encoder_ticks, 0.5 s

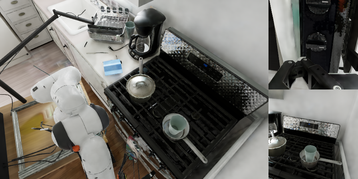R joints -77 63 -16 -89 91 86 -64, 262 -582 -38, 98 13 -18, 17 6 98, 68. Camera 132 -601 976, 26 48 -84, 88 -47 0
1175,2759,1871,1031,3080,3030,1324,68

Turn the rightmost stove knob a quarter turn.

1133,2877,1896,1187,3071,2968,1383,68
